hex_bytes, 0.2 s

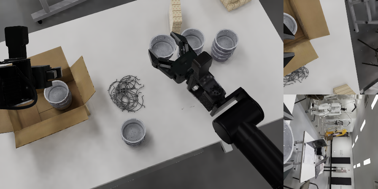R 55 888 490, -65 0 76, 76 0 65, 76. L -242 883 398, 26 82 51, 96 -27 -6, 24. Camera 1105, 0 94 35, 100 0 0

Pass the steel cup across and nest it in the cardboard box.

7FF7108278C68007FC63084B93F7E4800800800C53
